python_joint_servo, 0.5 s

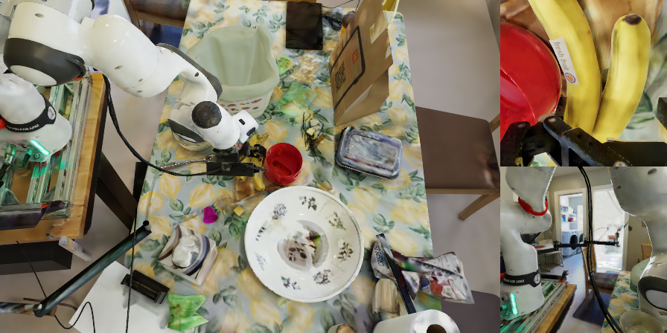R joints -27 44 18 -123 14 180 -109, 600 -79 33, 30 13 -94, -94 21 -27, 88. Camera 558 -634 1072, 4 45 -89, 100 -7 1
arm.servo_j([-0.477, 0.762, 0.318, -2.142, 0.251, 3.144, -1.898])
arm.gripper.move(0.088)

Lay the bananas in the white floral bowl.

arm.servo_j([-0.435, 0.808, 0.281, -2.090, 0.244, 3.145, -1.889])
